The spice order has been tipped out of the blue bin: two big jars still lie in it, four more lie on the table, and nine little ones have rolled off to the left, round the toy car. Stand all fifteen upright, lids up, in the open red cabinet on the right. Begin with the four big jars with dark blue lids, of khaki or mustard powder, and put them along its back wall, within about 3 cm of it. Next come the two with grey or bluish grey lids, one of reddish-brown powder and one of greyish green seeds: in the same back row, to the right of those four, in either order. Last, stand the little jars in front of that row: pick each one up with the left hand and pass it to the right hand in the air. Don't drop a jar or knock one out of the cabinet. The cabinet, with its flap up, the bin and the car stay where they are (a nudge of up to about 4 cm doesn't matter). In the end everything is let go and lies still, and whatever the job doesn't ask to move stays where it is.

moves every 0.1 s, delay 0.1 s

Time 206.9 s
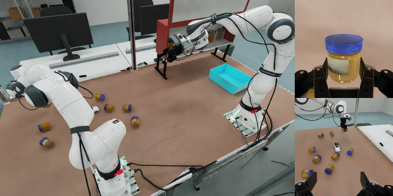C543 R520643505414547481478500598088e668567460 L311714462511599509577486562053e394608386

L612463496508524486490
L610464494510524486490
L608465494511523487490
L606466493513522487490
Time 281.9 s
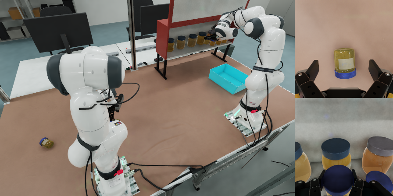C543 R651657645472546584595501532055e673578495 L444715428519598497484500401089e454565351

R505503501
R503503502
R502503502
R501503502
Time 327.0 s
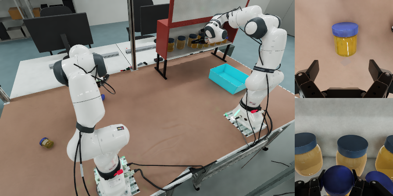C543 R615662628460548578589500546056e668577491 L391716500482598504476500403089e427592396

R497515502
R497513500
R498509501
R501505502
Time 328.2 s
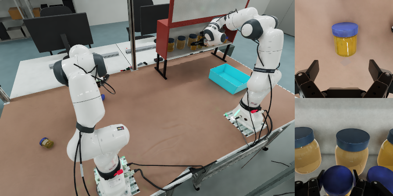C543 R614666629460547579589501545070e665578491 L391716500482598504476500403089e427592396

R500502499
R501502499
hold
hold
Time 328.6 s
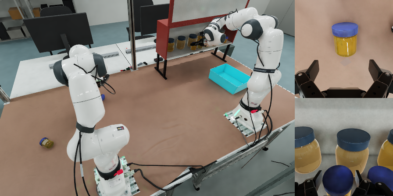C543 R614666629460547579589500545070e665578491 L391716500482598504476500403089e427592396

hold
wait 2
R502498497
R504496493
R508490483
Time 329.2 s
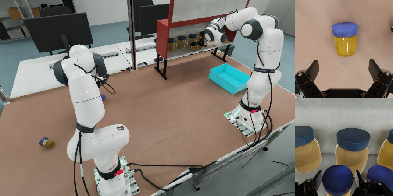C543 R615666629460547579589500545070e665578490 L391716500482598504476500403089e427592396

R512484475
R507477458499497500519
R501471443499494499519e523472452
R481473428498488498518e523472447
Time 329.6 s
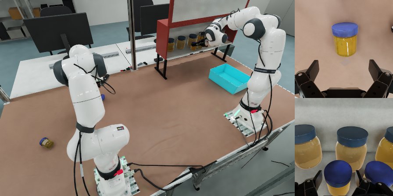C543 R616665624460547579589500545076e667576487 L391716500482598504476500403089e427592396

R464478418497482496505
R450484413496478497500
R445488414496477497500
R444490416497477497500
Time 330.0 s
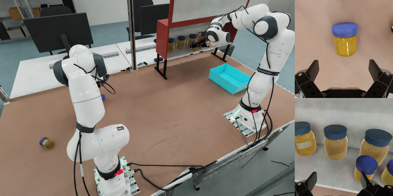C543 R605660604449550570580498560088e671569475 L391716500482598504476500403089e427592396

R444489419497476498500
R444486421498475498500
R445484421498475499500
R445482421499474500500
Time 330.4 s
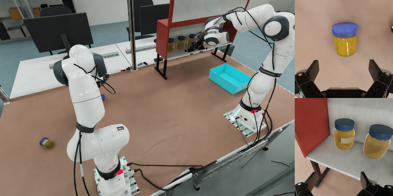C543 R584659579434554552561499579088e674566465 L391716500482598504476500403089e427592396

R446480421499474500500
R448478421499473500500
R448477421499473500500
R449477421500473501500
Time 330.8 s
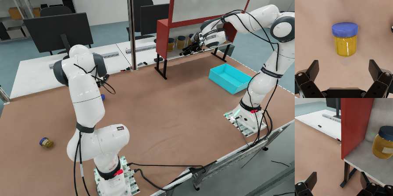C543 R565655556421554531536500593088e677565460 L391716500482598504476500403089e427592396

R450477422500473501500
R450477423500473501500
R451476424500474500500
R448476426500475501500
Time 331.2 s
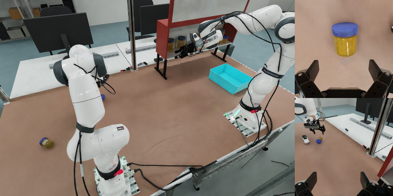C543 R550651536415551509512501599088e678565457 L391716500482598504476500403089e427592396

R445475429501476502500
R444479438501479502500
R443485447501482502500
R447495464501488500500
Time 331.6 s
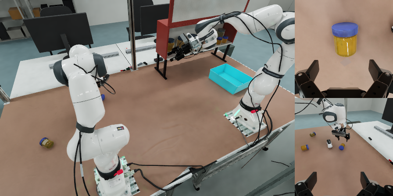C543 R533642511412546486485502599088e676565457 L391716500482598504476500403089e427592396

R450502476502492499500
R464505490502495498500
R476504499502498498500
R486502504502499498500
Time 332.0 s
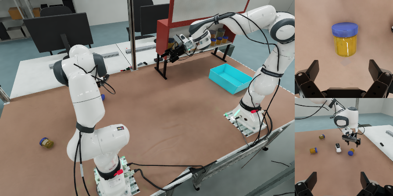C543 R523643504413545480478502598088e670566459 L391716500482598504476500403089e427592396

R492499505503500498500
R494497504503500498500
R495497503503500498500
R496499503
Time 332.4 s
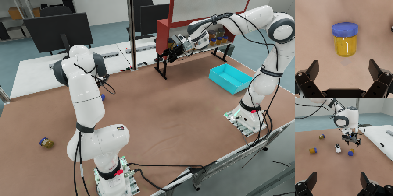C543 R521643505413546480478501597088e668567460 L391716500482598504476500403089e427592396

R497501502
R498502502
R499502502
R500502502
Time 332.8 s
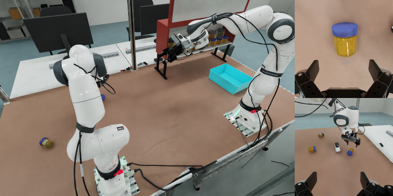C543 R521643505414547481478500598088e668567460 L391716500482598504476500403089e427592396

hold
hold
hold
R500499498
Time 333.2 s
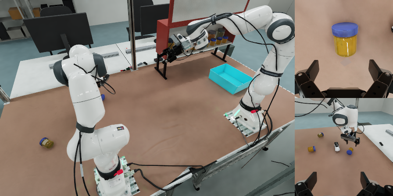C543 R520643505414547481478500598088e667567460 L391716500482598504476500403089e427592396

R500499498
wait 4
L500511500
L500523500
L500536500
L499544502
L497542504
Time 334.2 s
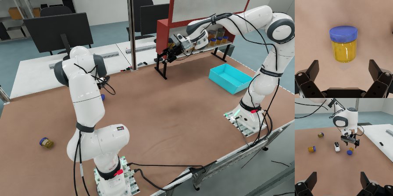C543 R520643505414547481478500598088e667567460 L392723499483599503475498403089e426595398

L496536504
L496523505502499502500
L496512505502499503500
L497503505503498503500
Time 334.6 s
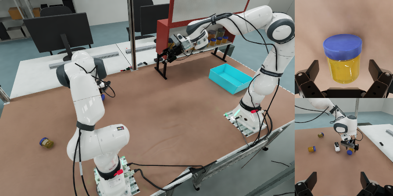C543 R520643505414547481478500598088e667567460 L391734499484599503474498403089e425600402

L497498504503498503500
L498497503502498503500
L498498502502498502500
L498498501502498502500
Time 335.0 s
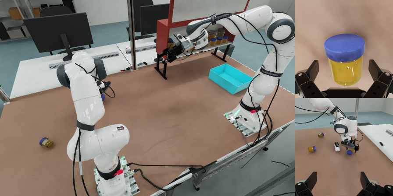C543 R520643505414547481478500598088e667567460 L391734499484599503474499404089e424601402

L498498501502498502500
L499498500501498502460
L500499499501498502460
L501499499500499501460
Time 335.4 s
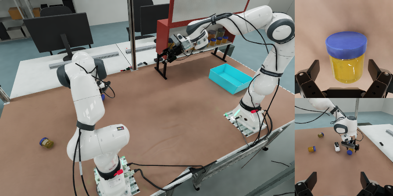C543 R520643505414547481478500598088e667567460 L390733500482598504475500403070e425601402

L501498498500500500460
L501497498500500500460
L500496497500500500460
L500487497500500500460
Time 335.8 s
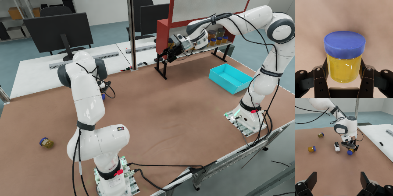C543 R520643505414547481478500598088e667567460 L391733500481598505476500403053e425601403

L500477497500500500460
L506461496501499498490
L511446494501498495490
L534438488502492486490
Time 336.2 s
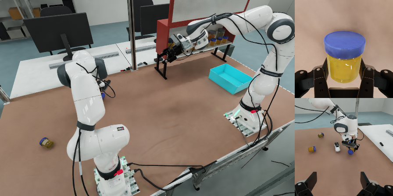C543 R520643505414547481478500598088e668567460 L390727502481598507476502403053e426597400

L556435483503488477490
L572436479504485470490
L579439476505485467490
L581443476505486465490
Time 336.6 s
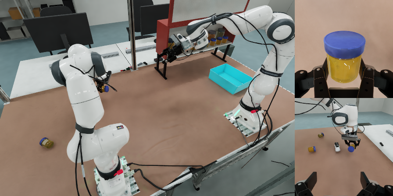C543 R520643505414547481478500598088e668567460 L408710501504599511495511401053e427588391

L581446477505487465490
L582448480505488465490
L583449483506489465490
L585450486507490465490
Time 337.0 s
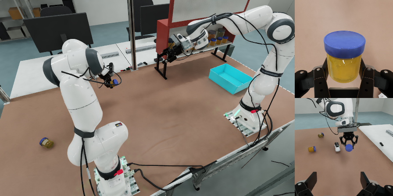C543 R520643505414547481478500598088e668567460 L430697498533593518515514402053e428580382

L585450488508490465490
L586452490508491465490
L585453493508492465490
L586456496509494465490
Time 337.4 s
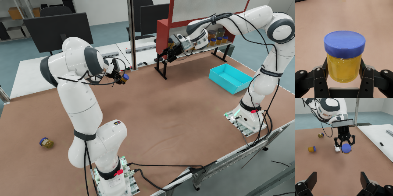C543 R520643505414547481478500598088e668567460 L459683497564571531534510407053e431575376

L585457500510495464490
L585458504511496465490
L584459508511496465490
L577461514511497470490
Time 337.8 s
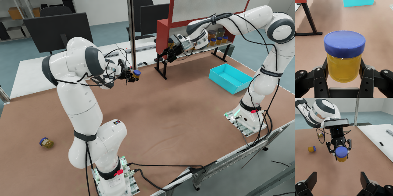C543 R521643505414547481478500598088e668567460 L486674496581543540543503410053e433575376

L570463520510498475490
L555467523508499482490
L544468526507499487490
L527471525507498491490
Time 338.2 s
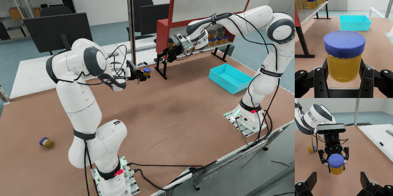C543 R521643505414547481478500598088e668567460 L503670497587528541544498410053e433576379

L514475523507498493490
L505480519507497495490
L502482516506497496490
L502483515506498496490
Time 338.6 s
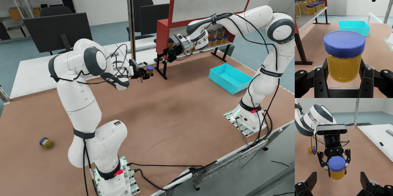C543 R521643505414547481478500598088e668567460 L508667500588524541543497410053e433578381

L502483515506498496490
L502485512505498497490
L502490508504499498490
L501495504
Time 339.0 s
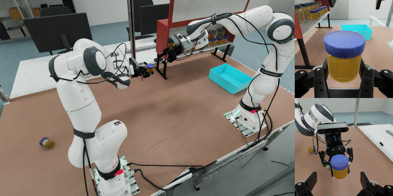C543 R521643505414547481478500598088e668567460 L508663503588520544545500411053e432578382

L499498501
L498500500
L498500499
hold
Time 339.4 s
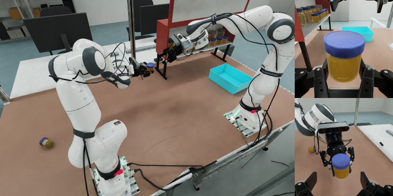C543 R521643505414547481478500598088e668567460 L508663504588519544545500411053e431579382

L501501498
L501501498
L501501498
L500501498
L500501498
L500501498
L500501498
L500501498
L500501498
L500501498
L500501498
L500501498
R491508499 L500501498
R482517497502500500500
R468525494503500500500
R454533493505499500500
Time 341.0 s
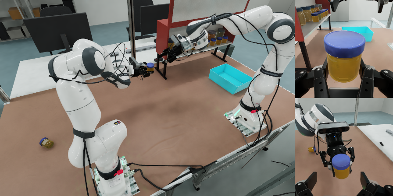C543 R519645504414548481479500598088e665568461 L508663503588519544545500411053e431579382

R445530494505499500500
R440525496504499500500
R447517500
R456510503
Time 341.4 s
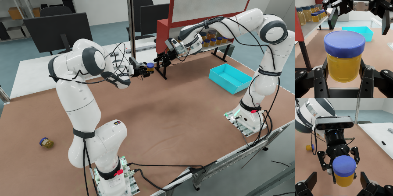C543 R508651499415549482478498598088e657570463 L508663503588519544545500411053e431579382

R469506505
R478503506
R485503506
R488503505
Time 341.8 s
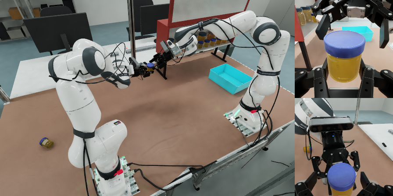C543 R503652500414549482478497598088e652573465 L508663503588519544545501411053e431579382

R489504504
R489505504
R490505504501500500460
R493505504501499500460
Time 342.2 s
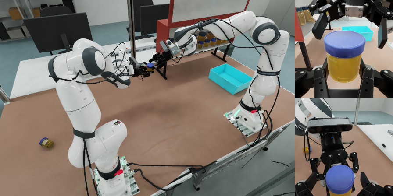C543 R501652500414549483479497598088e651573465 L508663503588519544545501411053e432578381

R497504503501499500460
R501501503501499500460
R504499502501499500460
R505499502501499500460
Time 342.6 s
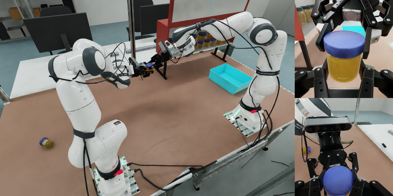C543 R500653500414549483479497598056e650574466 L508663503587520544545501411053e431578381

R505499502501499500460
R505499502
R505499502
R505499502
R505499502
R505499502
R505499502
R505499502
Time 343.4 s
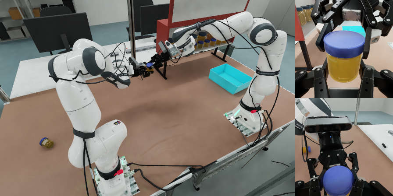C543 R500653500414548482478497597056e650574466 L508663503587520544545501411053e432578381

R505499502
R505499502
R505499502
R505499502
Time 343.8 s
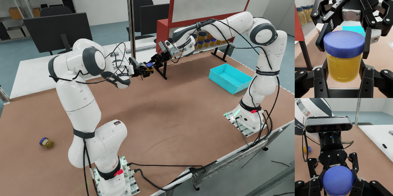C543 R500653500414548482477497597056e650574466 L508663503587520544545501411053e432578381

R505500502
R505500502
R504500502 L501500500499500499536
R504500502 L501500500499500499536
R504500502 L501500500499500499536
R503499500 L499501500499500499527
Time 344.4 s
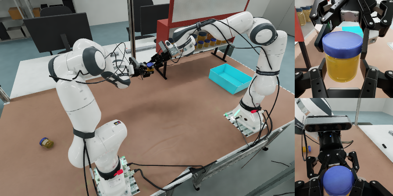C543 R501654503414549483478496597056e650574467 L509663503588519544545501411074e432578382

R501497494 L498501501499499500515
R499495490 L497501501
R498495490 L497501501
R499496491 L497501501
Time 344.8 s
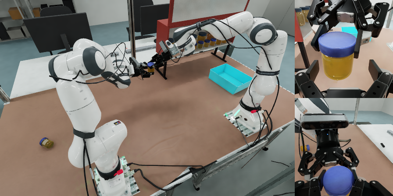C543 R501653502414549483478495597056e650574467 L509663503588519544545500411088e432578382

R499498494 L497501501
L497501501
L498501501
R500501503
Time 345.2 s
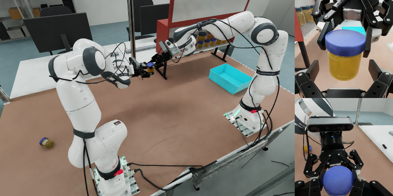C543 R501653500415549482477495597056e651574466 L508663503588519544545500411088e432578382

R500501503
R509496505 L495500498
R518492507 L491499496
R535488514500503500490 L482496491
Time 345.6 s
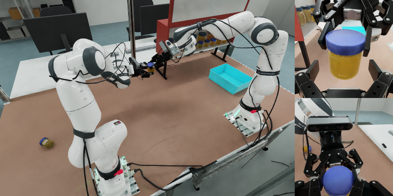C543 R502653501415549483478496597056e653573465 L508663503587519544545500411088e432578381

R548485520499505499490 L474494485
R562490534499512497490 L463496472496501500500
R570496544498518495490 L455499460491501501500
R574502553498524495490 L449511444481501503500
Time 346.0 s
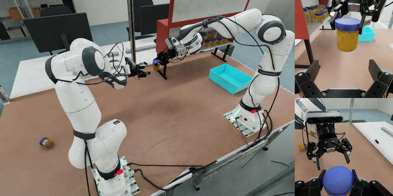C543 R514650509414551490486497599056e659570463 L500662502587519546547498412088e432576377

R573507556498527496490 L446520431472500504500
R571508557498528498490 L447527423466498506500
R569507558498527500490 L448530419463497507500
R567505559498525501490 L449531419462495508500
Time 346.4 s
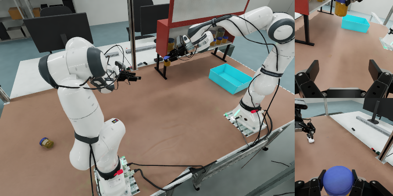C543 R539653530419556516519498598056e670566459 L480669483584536540550472419088e439570365

R566503561500524502490 L450531419461493508500
R565500563501522503490 L450531421461491508500
R565499563501521504490 L450531421462490508500
R565498562502521504490 L450531422463488508500
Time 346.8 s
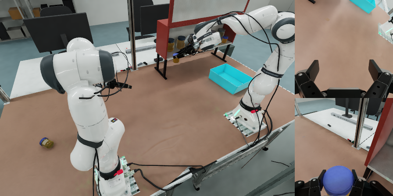C543 R560655549425555536543500590056e675565459 L463679462577557529561447442088e448566356

R566497561502521504490 L450531423463487508500
R566496560503520503490 L450530423463486509500
R566495559503520503490 L451529423464485510500
R566494558504520502490 L450526423465484511500
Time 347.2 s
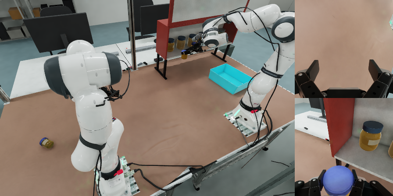C543 R581656568434553552563501578056e678565460 L446689441567573517574437476088e453565351

R567493559504521502490 L450524423465484512500
R562491565505521502490 L449521422466483514500
R558491571506521503490 L448519423467483515500
R530495579505516502490 L448520423468482516500
